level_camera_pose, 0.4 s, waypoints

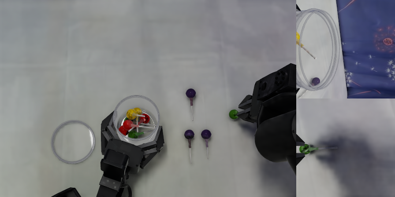R 219 800 213, -23 97 6, -22 1 -97, 12. L -20 811 201, 32 18 93, 94 0 -33, 99. Camera 862, 0 96 29, 100 0 0
R555700303477597506478501403012 L495703300532518593594500467099

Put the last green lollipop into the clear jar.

R559707303468595507480501402013 L495703300532518593594500467079
